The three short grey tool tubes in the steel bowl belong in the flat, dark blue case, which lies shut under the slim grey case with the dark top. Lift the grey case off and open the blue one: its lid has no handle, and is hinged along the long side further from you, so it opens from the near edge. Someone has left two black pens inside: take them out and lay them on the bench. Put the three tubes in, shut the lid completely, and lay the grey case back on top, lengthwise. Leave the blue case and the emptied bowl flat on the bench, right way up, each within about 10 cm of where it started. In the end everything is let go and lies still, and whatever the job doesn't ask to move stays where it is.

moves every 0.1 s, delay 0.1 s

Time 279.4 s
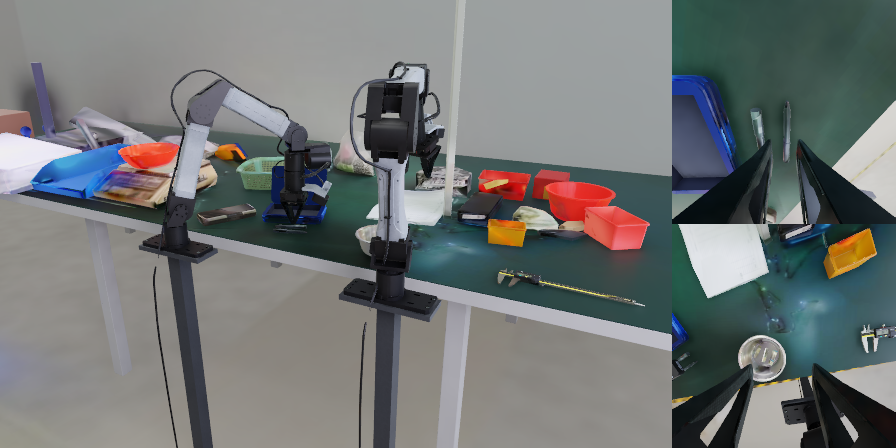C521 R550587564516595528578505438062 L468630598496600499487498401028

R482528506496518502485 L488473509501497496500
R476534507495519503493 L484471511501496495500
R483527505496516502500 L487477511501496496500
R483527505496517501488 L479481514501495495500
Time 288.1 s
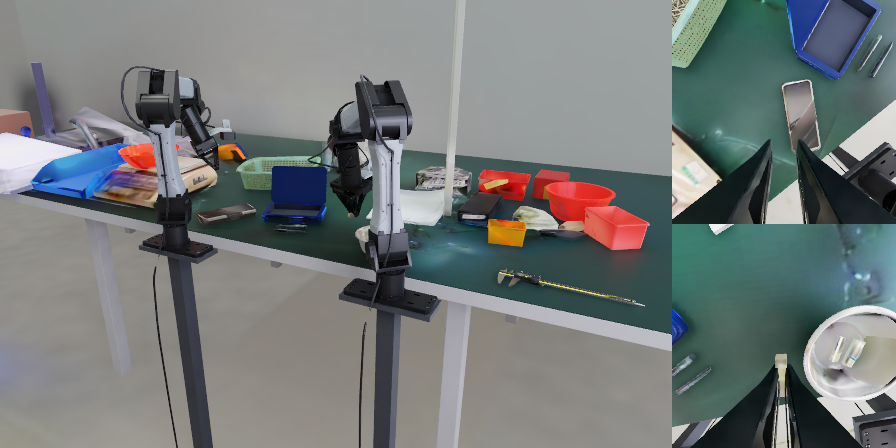C521 R512620583510598518577504437009 L404602639534593512538498408028

R475489529508481499491
R474489528507481499491
R470489533508479499491
R474489528508482500491
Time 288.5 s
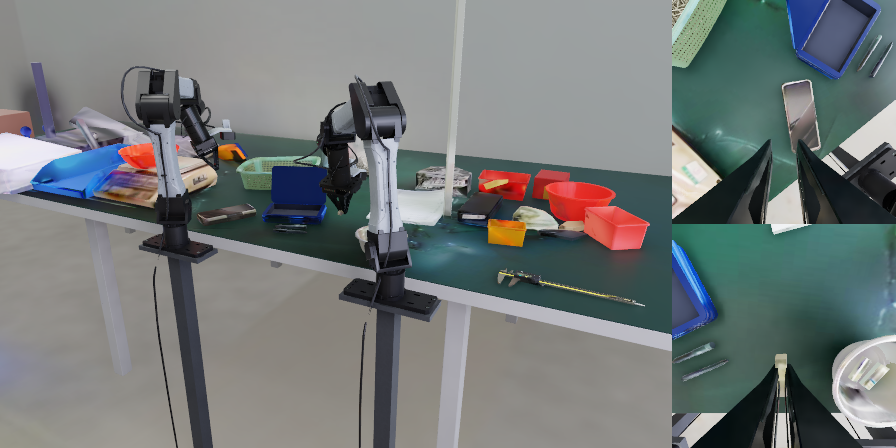C521 R504621591507597525589505455009 L404602639534593512538498408028

R472490527507480500491
R468489531508478500491
R472489528508483501491
R470490526507481501491
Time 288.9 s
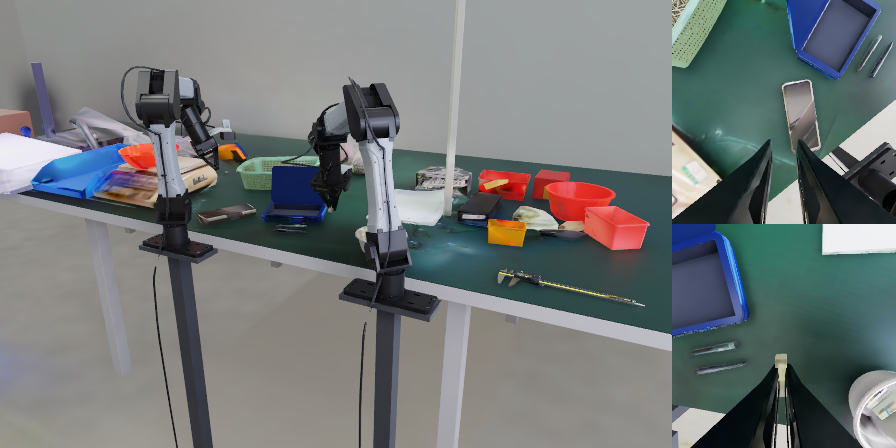C521 R496621599502595530596506473009 L404602639534593512538498408028

R467489530508478501491
R471488528507482501491
R468490526507480500491
R465490530508478501491
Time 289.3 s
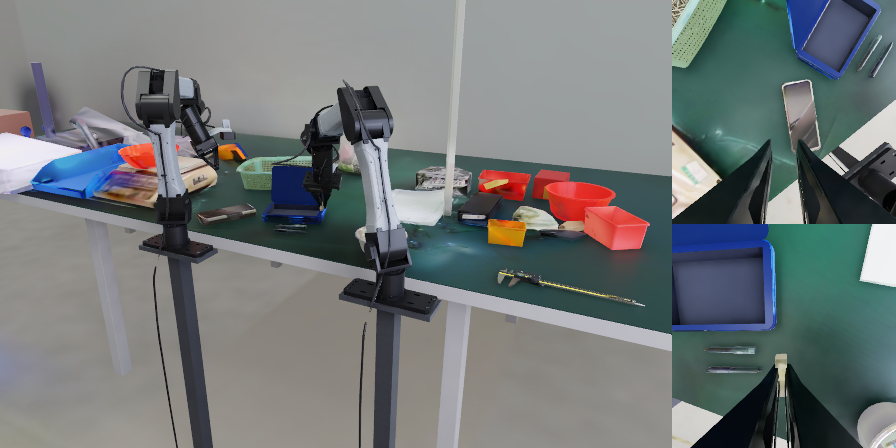C521 R489622605497594533599506491009 L404602639534593512538498408028

R471489525507482501491
R469489526507480501491
R465488530508478501491
R469488525507482501491
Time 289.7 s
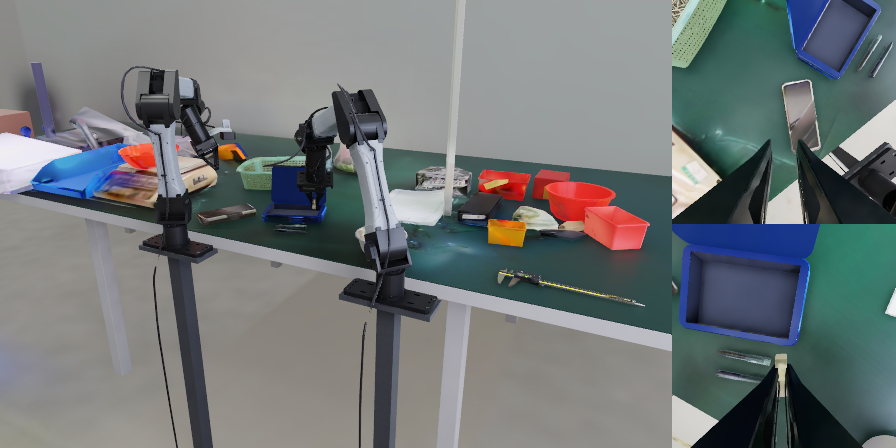C521 R481622612491593535599506509009 L404602639534593512538498408028

R467490525507480501491
R463489528508477501491
R470489523507482502491
R468491522506480501491
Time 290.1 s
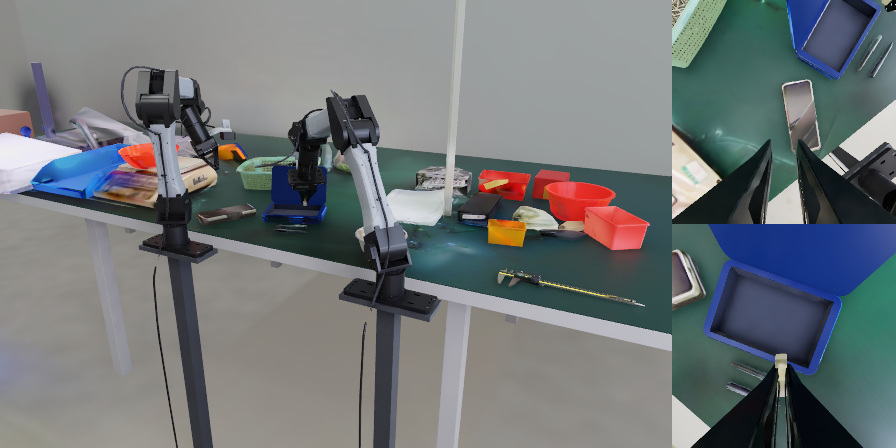C521 R473623620485592537596505528009 L404602639534593512538498408028

R464490526507477501491
R461493529509473501491
R462500524508471501491
R469508517506477501491
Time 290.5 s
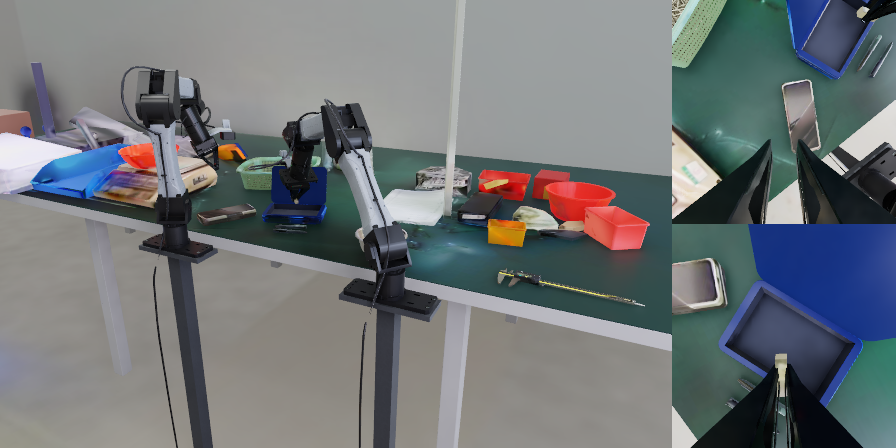C521 R465624628477590538588502548009 L404602639534593512538498408028

R476512513505484502491
R480511510504490502491
R483502508504494503491
R485500506504496503491
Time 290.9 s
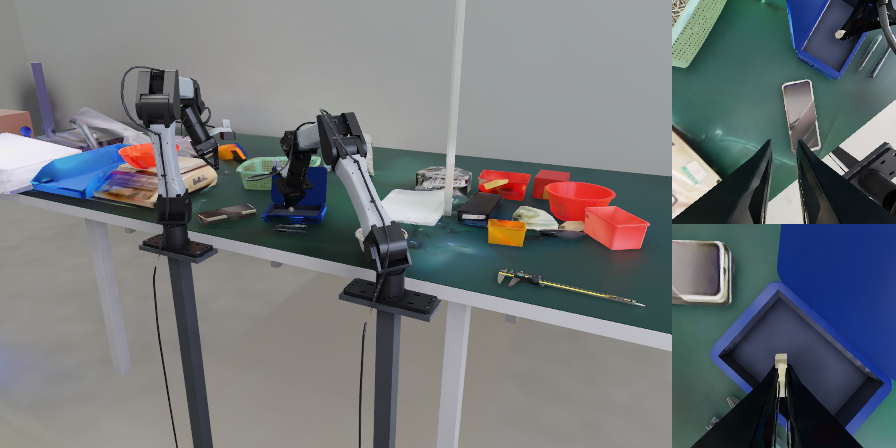C521 R460632630473590535580501560009 L404602639534593512538498408028

R487498506504497503491
R489501503503497503491
R491506500501498502491
R492509498
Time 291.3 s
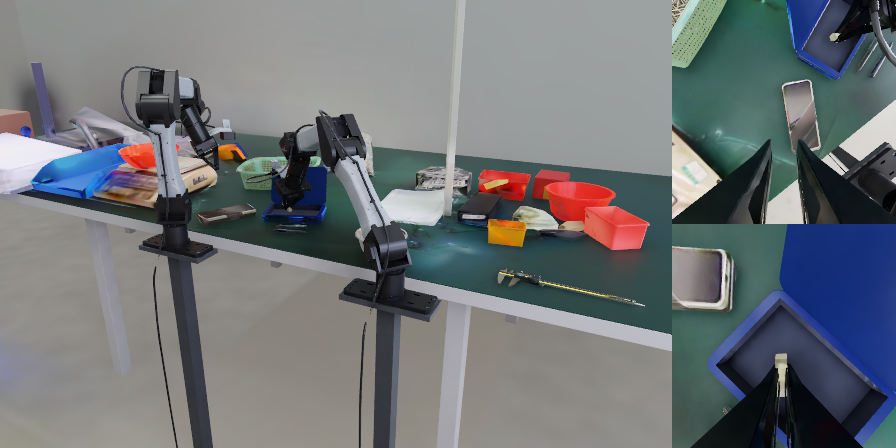C521 R459632632471588537579500561009 L404602639534593512538498408028

R493510497
R493511498
R493510497
R492506498
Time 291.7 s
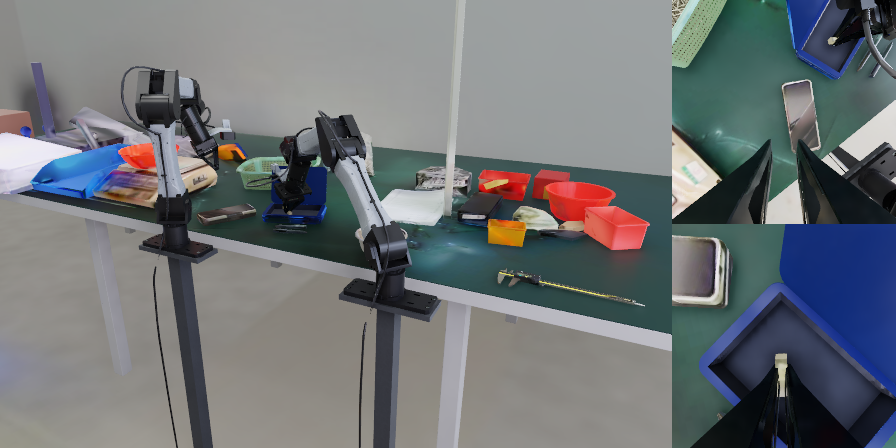C521 R459635632471588537579500561009 L404602639534593512538498408028

R492503498
R492502499
R492501499
R492501499
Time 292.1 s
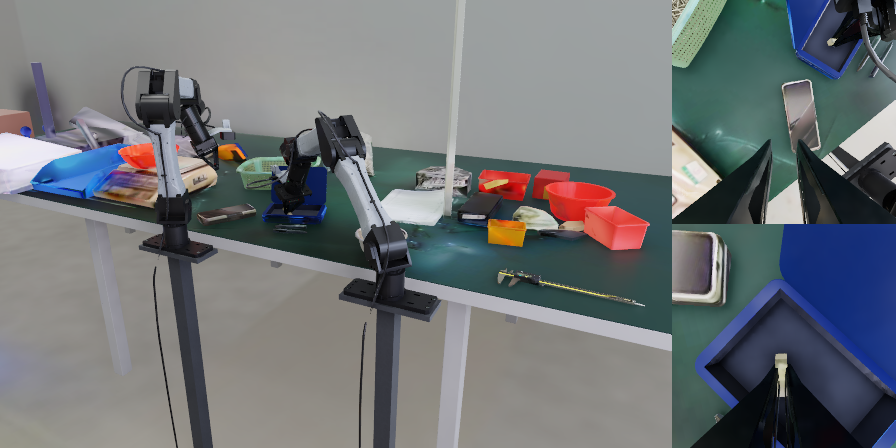C521 R459636632471588537579500561009 L404602639534593512538498408028

R493501499
R495500499
R498499500
hold
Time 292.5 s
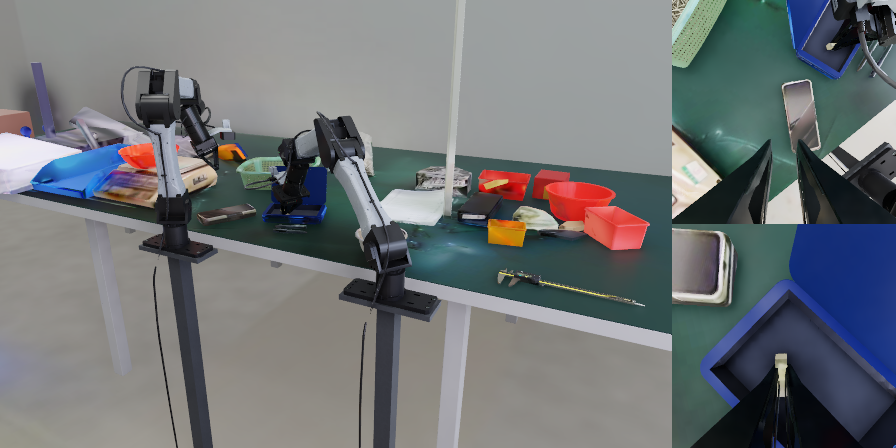C521 R457636631470588537578501562009 L404602639534593512538498408028

hold
hold
R500499501500500500514
R500499501500500500513
R500499501501500500510
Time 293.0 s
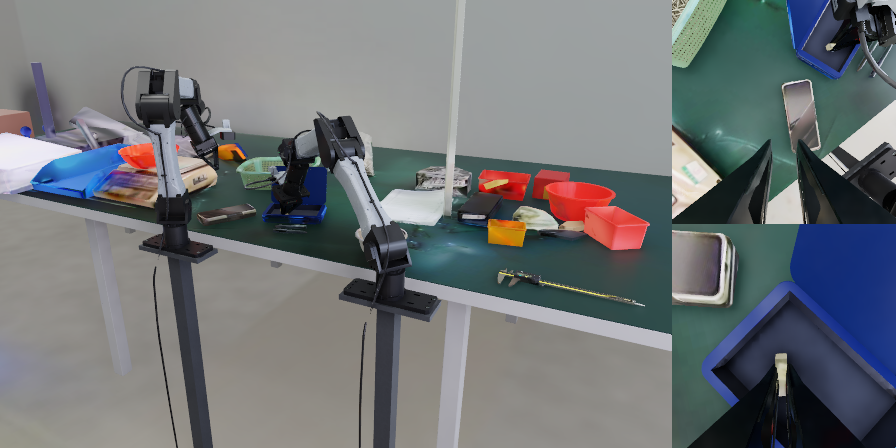C521 R457636631469588537578501562016 L404602639534593512538498408028

hold
hold
hold
R498489505
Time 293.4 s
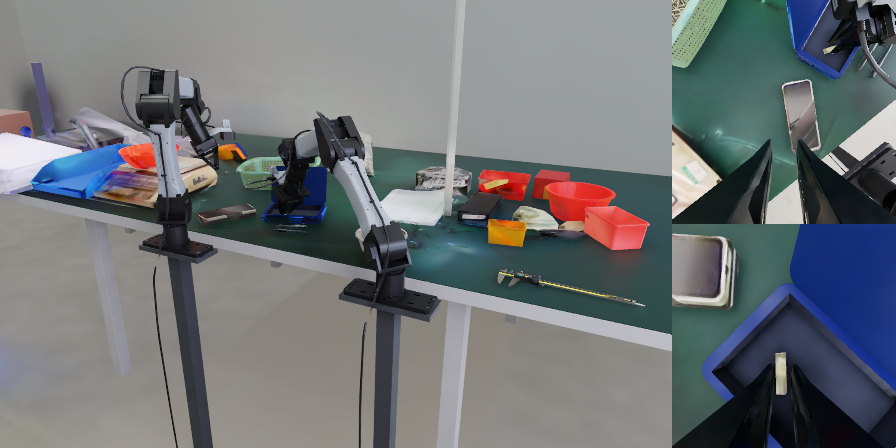C521 R457636632469588537578501562021 L404602639534593512538498408028

R495479511
R494460513
R495446511504500502500
R504448500503504502500
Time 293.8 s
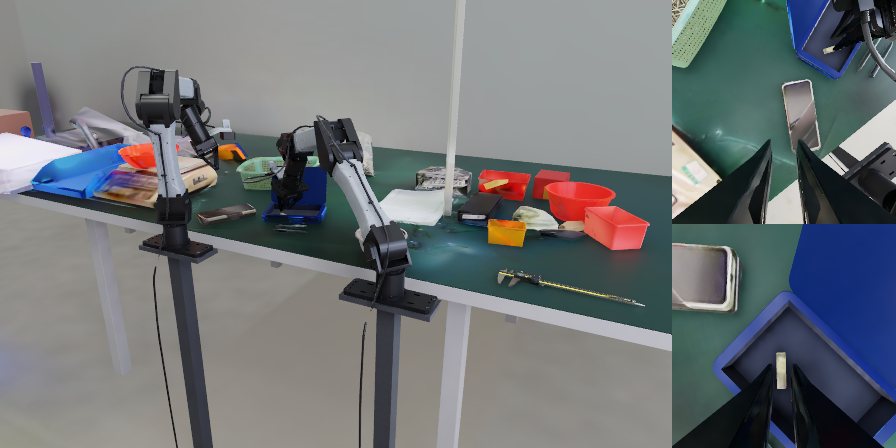C521 R456631632471589534578502562021 L404602639534593512538498408028

R511456493502509502500
R523467482499515502500
R531466476500521502500
R527466484503519502500
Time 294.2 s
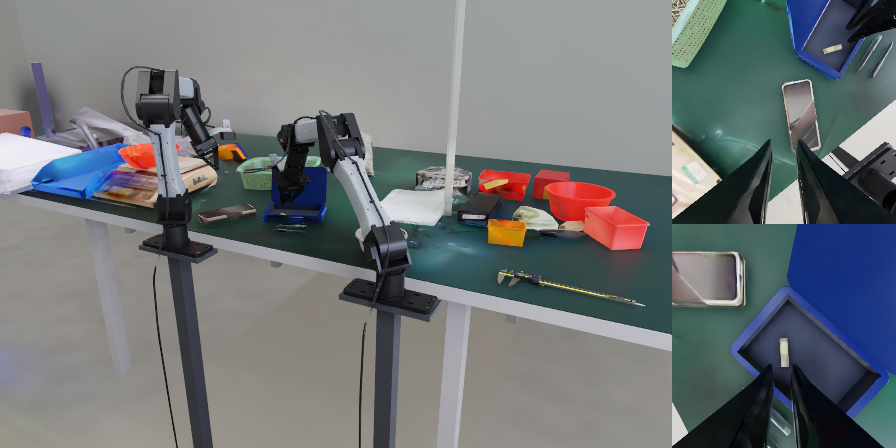C521 R459626627473591531582505557021 L404602639534593512538498408028

R530470485502521502500
R534477482501523501500
R530481484501520501500
R532479485502522501500
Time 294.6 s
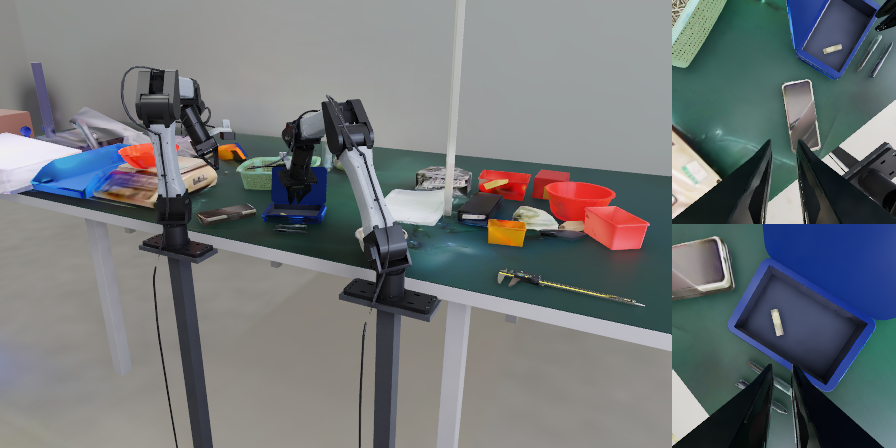C521 R467623619478592532590506542021 L404602639534593512538498408028

R536478483502524501500
R533478486502521501500
R535477487502523501500
R537480483502524501500
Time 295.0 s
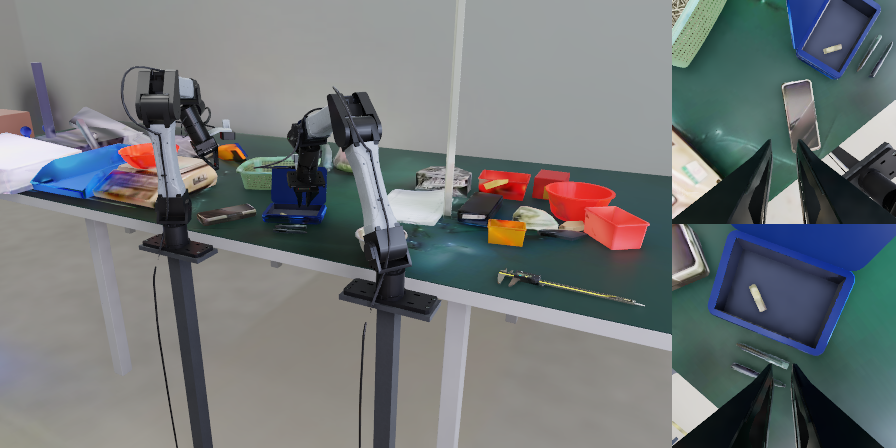C521 R475623611485594532596507525021 L404602639534593512538498408028

R533482485502522501500
R535481484502523501500
R537482482501524501500
R534483485501521500500
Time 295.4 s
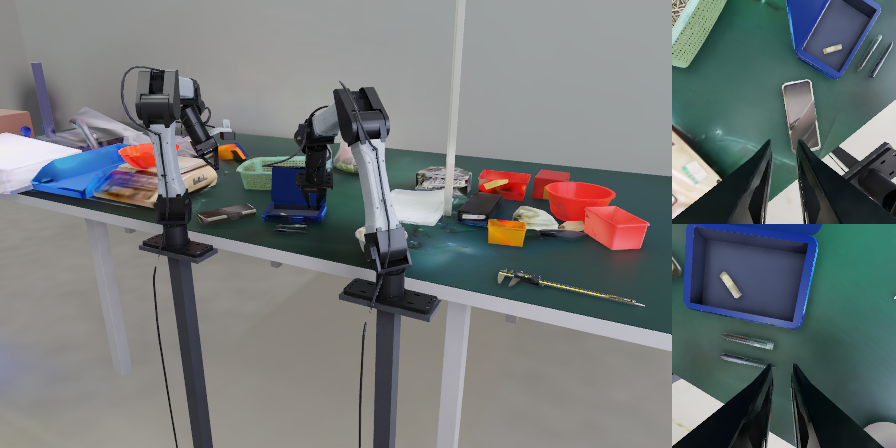C521 R483622604490595531599508506021 L404602639534593512538498408028

R535483483501522500500
R537486479501524500500
R534486481501521499500
R535485481501522499500
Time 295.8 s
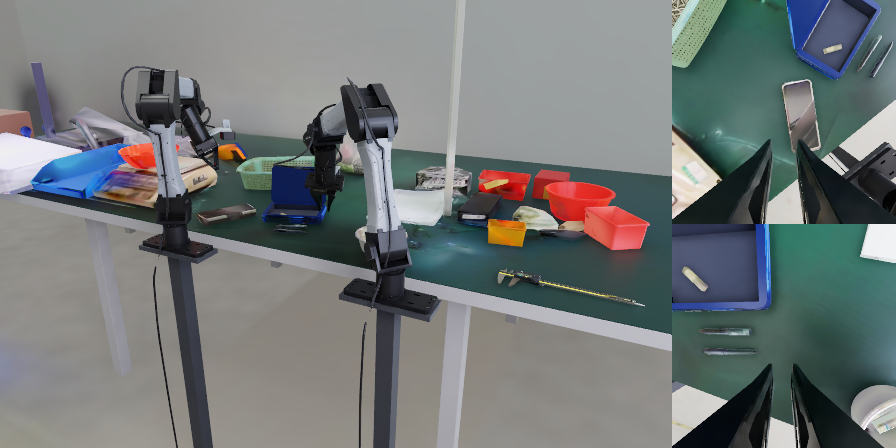C521 R492622596496596528599508487021 L404602639534593512538498408028

R537486479500523499500
R534488482500521499500
R535487482501522500500
R537489478501523499500
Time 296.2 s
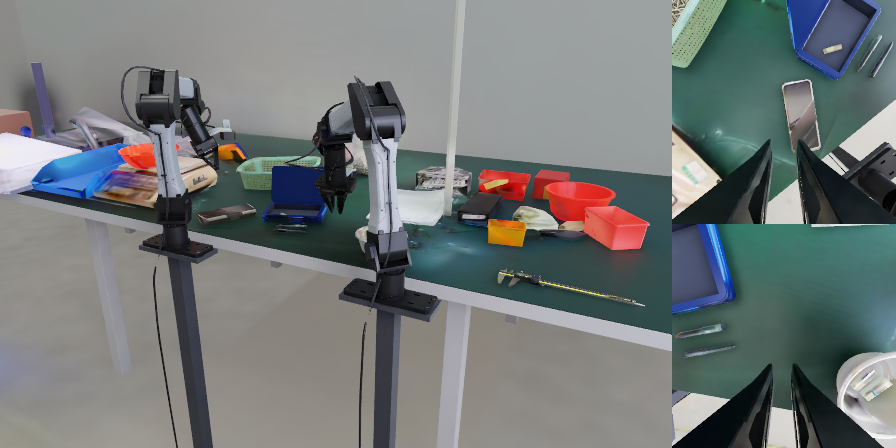C521 R501621589501597524595506469021 L404602639534593512538498408028

R533489480501520499500
R534488480501521499500
R536490477500523499500
R533491479500520498500
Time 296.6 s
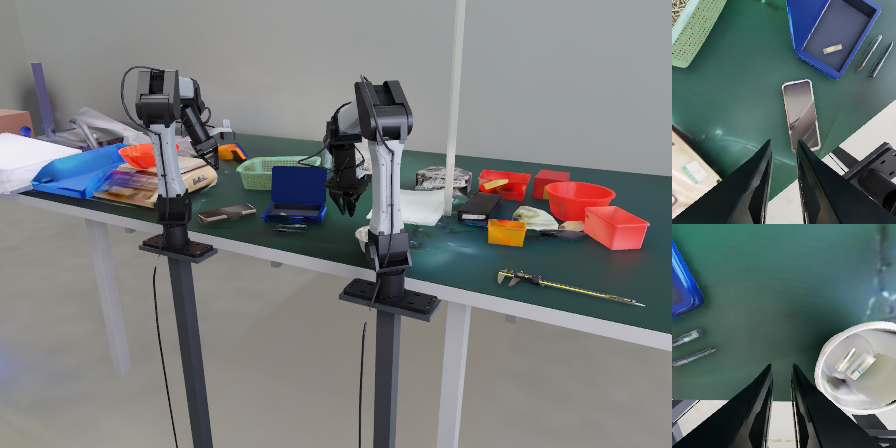C521 R509620581505598520587505452021 L404602639534593512538498408028

R533490479501521498500
R534491477500522498500
R532491479500520498500
R529493482501519498500
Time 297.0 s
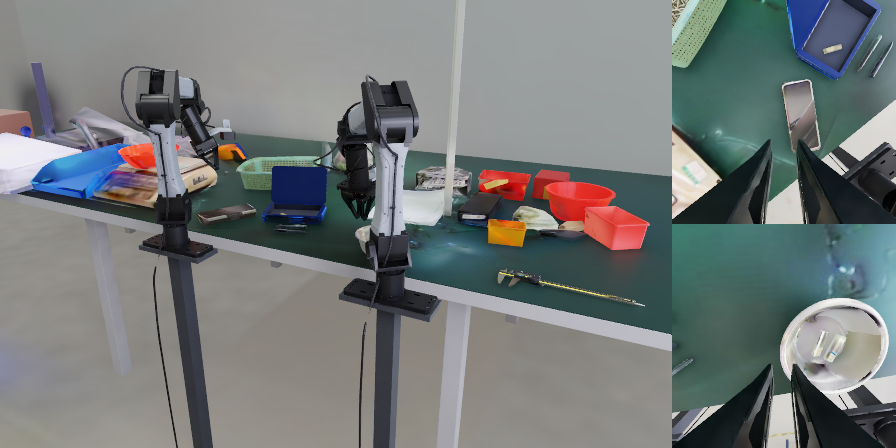C521 R518620573508599514576503435021 L404602639534593512538498408028

R526496484500518498500
R525497484500518498500
R520496488500515498500
R516498491501510498500
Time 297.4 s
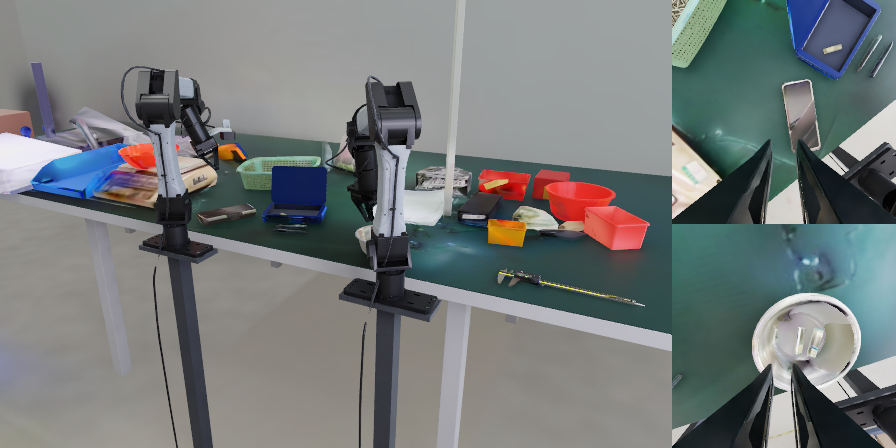C521 R524621568510599509565501424021 L404602639534593512538498408028

R514501494502507497500
R513502494502505497500
R512501496503504497500
R512500498504504498500
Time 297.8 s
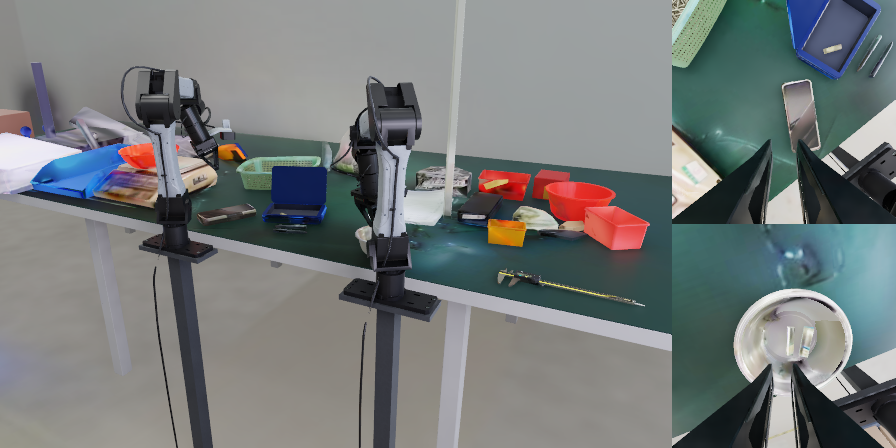C521 R526623565511599506561498421021 L404602639534593512538498408028

R512500498504504498500
R511500498504503497500
R509497499503503497500
R509495500503502497500
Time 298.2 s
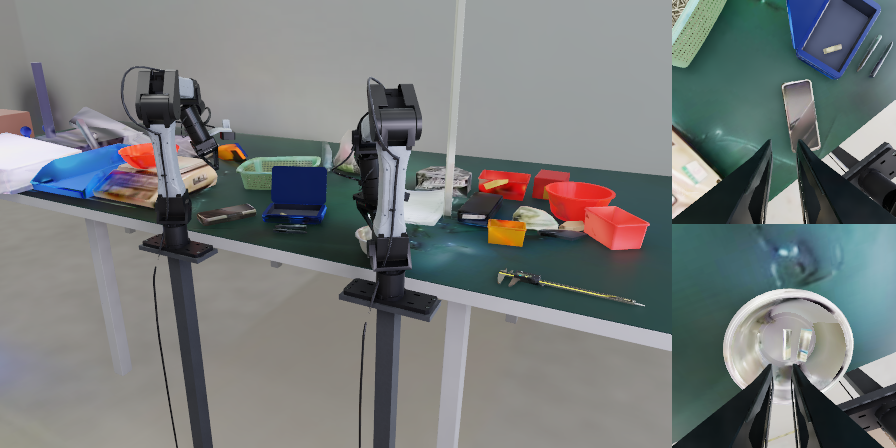C521 R527626564511599507560499420021 L404602639534593512538498408028

R509493501503502497500
R509493501503502497500
R509493501503503497500
R509493501503503497500
R507494501503502498500
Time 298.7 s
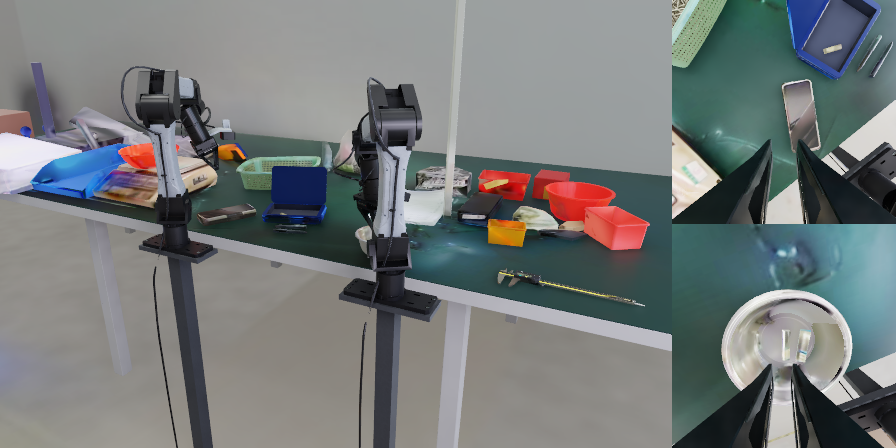C521 R528626564511599507560499420021 L404602639534593512538498408028

R505496500
R503499500
hold
hold
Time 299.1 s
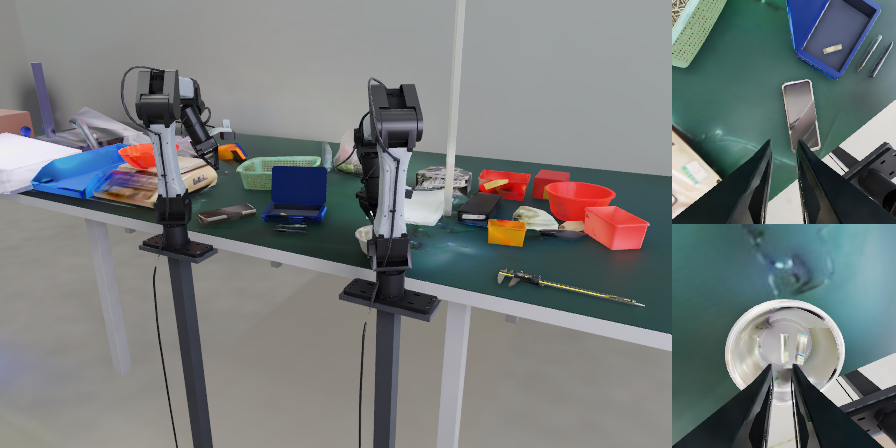C521 R529624565513599510559500419021 L404602639534593512538498408028

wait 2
R500508498
R501515497
R501521496
R500521498
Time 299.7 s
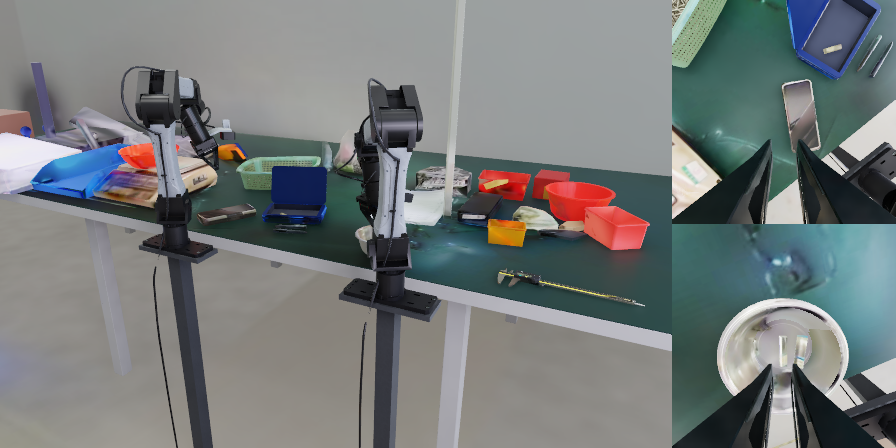C521 R530627564513599510558501419021 L404602639534593512538498408028

R500520499
R500516498
R500515498497500500500
R499514499
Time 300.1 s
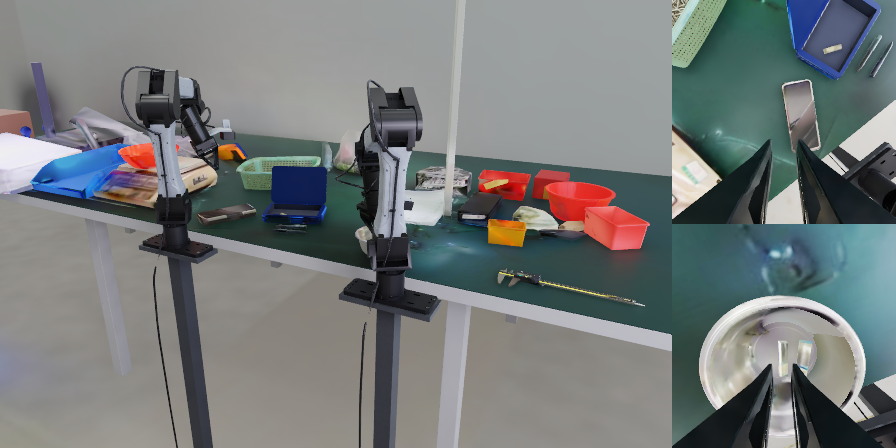C521 R530632564513598512558502419021 L404602639534593512538498408028

R499514500
R499514499497499500500
R499514499
R500514499
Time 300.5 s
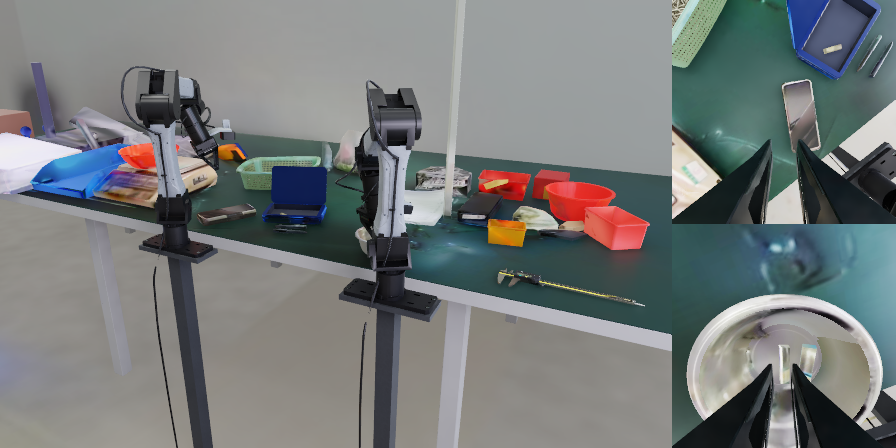C521 R530635565513598512558502419021 L404602639534593512538498408028

R500512498
R500509498
R499506498
R499505499
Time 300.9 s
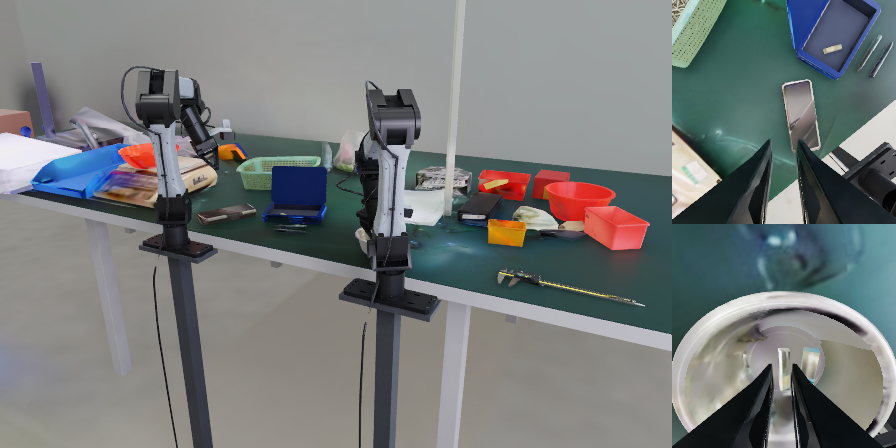C521 R530637565513599511558502419021 L404602639534593512538498408028

R499505499
R499505499
R499504499
R499502500
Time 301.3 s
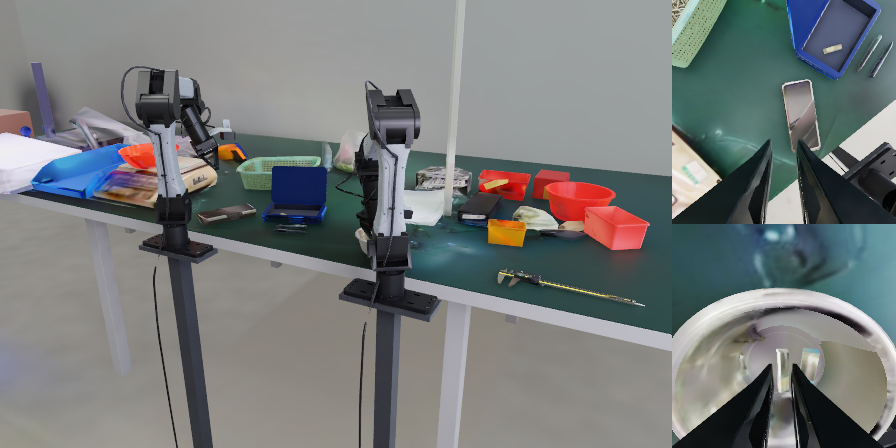C521 R530638564513599510558500419021 L404602639534593512538498408028

hold
hold
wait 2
R499500500500500500479
R499500500500500500479
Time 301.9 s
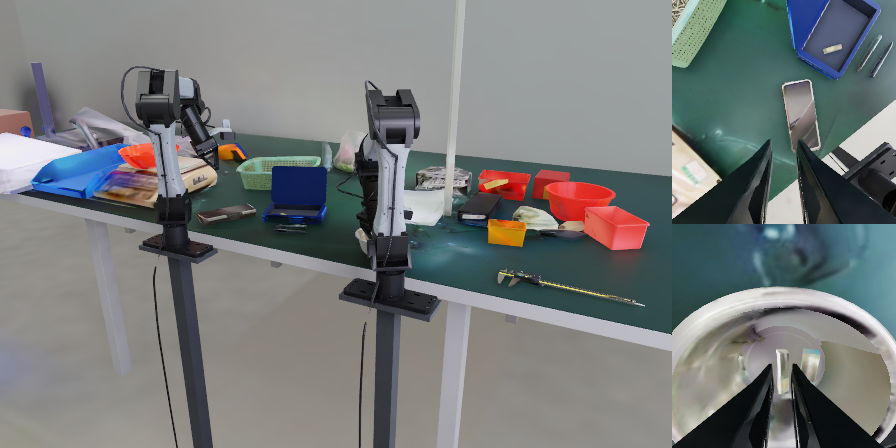C521 R530639564513599509558500419016 L404602639534593512538498408028

R499500500500500500490
R500500500500500500490
R500500500500500500490
R500488505
R500476510
R500456512
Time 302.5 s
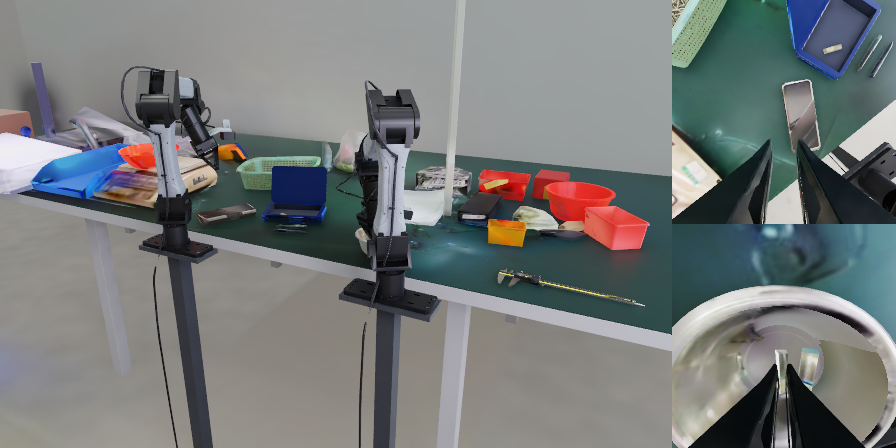C521 R530638564513599508558498419011 L404602639534593512538498408028

R500442514504500500490
R495443515506497501490
R491447520509495501490
R482464527509487501490
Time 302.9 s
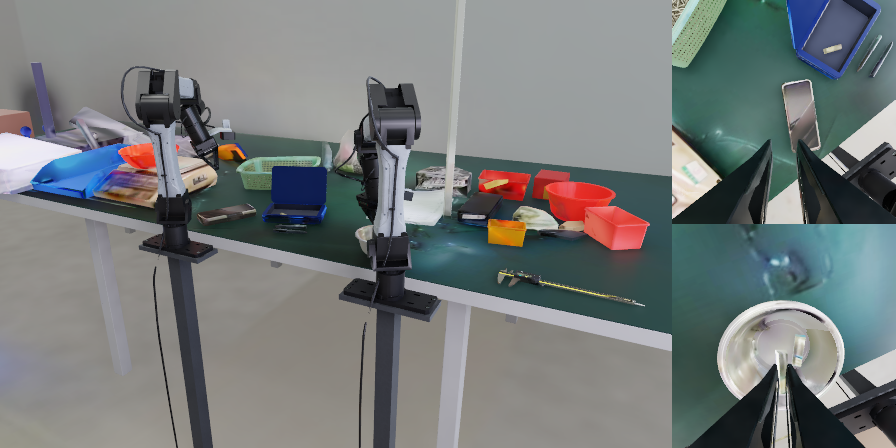C521 R530624565514599505559496419011 L404602639534593512538498408028

R473478531508480500490
R468487534507476500490
R467493536506475500490
R476494526504481500490
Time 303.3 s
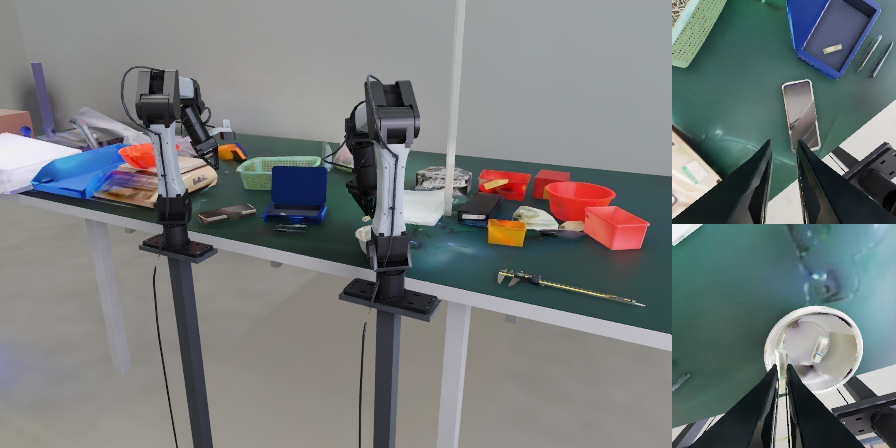C521 R522619574511598514572501431011 L404602639534593512538498408028

R475493526505480500490
R471493530506478500490
R475492527505482501490
R473493526504481501490
